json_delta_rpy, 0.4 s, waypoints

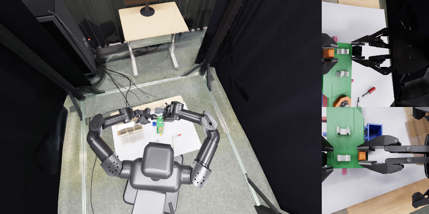R 450 -23 125, -2 29 -96, 100 9 0, 23. L 437 48 129, 8 -84 -54, -100 -10 0, 16. Camera 66 -6 1294, 38 2 -92, 8 -100 2

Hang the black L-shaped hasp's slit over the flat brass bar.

{"right": {"position": {"x": -2.0, "y": 13.2, "z": -2.4}, "rotation": {"roll": 0.1, "pitch": -0.1, "yaw": 0.1}, "grip": 0.12}, "left": {"position": {"x": -0.1, "y": 0.2, "z": 0.0}, "rotation": {"roll": 0.0, "pitch": 0.1, "yaw": 0.0}, "grip": 0.00}}
